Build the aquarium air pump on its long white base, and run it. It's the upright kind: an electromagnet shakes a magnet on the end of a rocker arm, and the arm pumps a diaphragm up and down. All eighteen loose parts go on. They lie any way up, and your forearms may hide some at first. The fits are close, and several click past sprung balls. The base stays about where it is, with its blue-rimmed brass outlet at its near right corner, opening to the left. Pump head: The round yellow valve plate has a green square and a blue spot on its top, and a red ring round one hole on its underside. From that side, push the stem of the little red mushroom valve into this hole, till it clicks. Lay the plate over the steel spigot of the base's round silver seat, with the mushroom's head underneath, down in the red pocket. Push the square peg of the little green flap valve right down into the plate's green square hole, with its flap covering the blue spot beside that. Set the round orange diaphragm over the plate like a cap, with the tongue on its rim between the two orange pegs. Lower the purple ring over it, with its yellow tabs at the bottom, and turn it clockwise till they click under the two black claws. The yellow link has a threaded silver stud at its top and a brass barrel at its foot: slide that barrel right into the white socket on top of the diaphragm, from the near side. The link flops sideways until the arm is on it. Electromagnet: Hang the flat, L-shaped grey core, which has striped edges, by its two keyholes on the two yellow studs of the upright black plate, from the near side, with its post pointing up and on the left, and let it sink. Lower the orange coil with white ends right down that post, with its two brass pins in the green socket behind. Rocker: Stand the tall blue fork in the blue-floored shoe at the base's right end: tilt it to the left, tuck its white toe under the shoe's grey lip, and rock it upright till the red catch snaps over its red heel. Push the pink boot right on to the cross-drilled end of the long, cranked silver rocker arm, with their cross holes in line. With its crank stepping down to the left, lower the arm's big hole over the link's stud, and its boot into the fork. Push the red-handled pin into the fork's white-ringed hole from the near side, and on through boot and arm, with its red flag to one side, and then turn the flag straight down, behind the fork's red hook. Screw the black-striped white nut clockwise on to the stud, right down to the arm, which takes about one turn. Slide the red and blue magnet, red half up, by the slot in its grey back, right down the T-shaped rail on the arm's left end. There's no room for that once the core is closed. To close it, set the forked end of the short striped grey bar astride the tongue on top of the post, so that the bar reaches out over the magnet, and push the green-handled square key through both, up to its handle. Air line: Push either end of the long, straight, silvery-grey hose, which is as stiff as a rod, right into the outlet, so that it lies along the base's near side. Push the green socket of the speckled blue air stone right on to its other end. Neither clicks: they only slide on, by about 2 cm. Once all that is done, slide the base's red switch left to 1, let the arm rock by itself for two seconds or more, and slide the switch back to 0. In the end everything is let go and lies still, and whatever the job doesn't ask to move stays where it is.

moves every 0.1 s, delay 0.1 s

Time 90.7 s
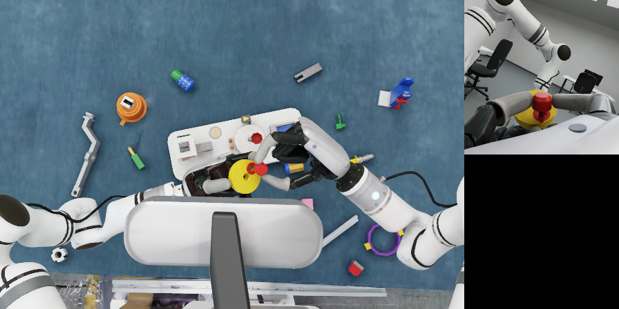C581 R511685271411481459469459586019e591659256 L502692270540408506580538546052e416670250

R498506499
R498505499
R498505499
R498505499 L500499499
R498505499 L500499499
R498505499
R498505499
R498505499
R498505499
R498505500
R498505500
R498505499
R500502499
R502498498
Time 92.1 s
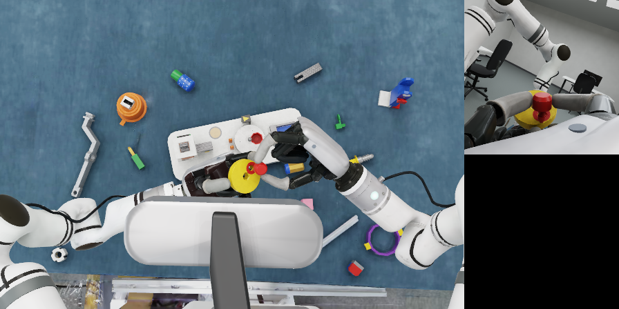C581 R511685271411480459469459586019e591660256 L502692270540408506580538546052e416670250

R500498500
R496497502
R495500502
R496503501
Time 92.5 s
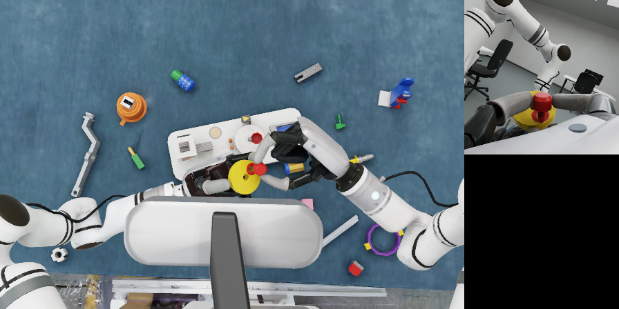C581 R510684271411481458468460586019e591658256 L502691270539408506581537546052e416670250

R497506501
R497507501
R498506501
R499505501
